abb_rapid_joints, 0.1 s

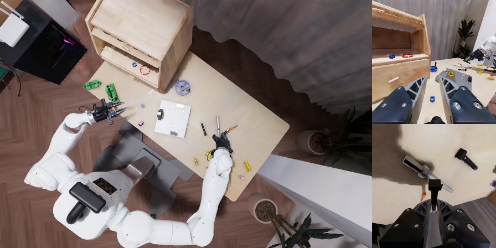R joints -47 -29 32 -82 -78 -35 21, 559 -331 77, 59 14 -80, 9 97 23, 12. L joints 133 -66 -113 -122 -30 5 -39, 351 224 170, 82 -54 -16, -54 -84 8, 24. Camera 429 -148 1280, 4 3 -100, 58 -81 0
T_ROB_R: MoveAbsJ [-46.8,-28.5,32.4,-81.9,-78.1,-34.6,21.3], vmax, fine, tool0;
T_ROB_R: g_MoveTo 11.6;
T_ROB_L: MoveAbsJ [133.1,-66.2,-113.0,-121.6,-30.3,5.2,-38.6], vmax, fine, tool0;
T_ROB_L: g_MoveTo 24.0;

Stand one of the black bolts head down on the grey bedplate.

T_ROB_R: MoveAbsJ [-49.7,-24.8,32.4,-87.5,-79.8,-30.9,14.9], vmax, fine, tool0;
T_ROB_R: g_MoveTo 0.0;
T_ROB_L: MoveAbsJ [133.7,-61.9,-116.8,-120.6,-35.1,7.0,-45.8], vmax, fine, tool0;
T_ROB_L: g_MoveTo 23.6;
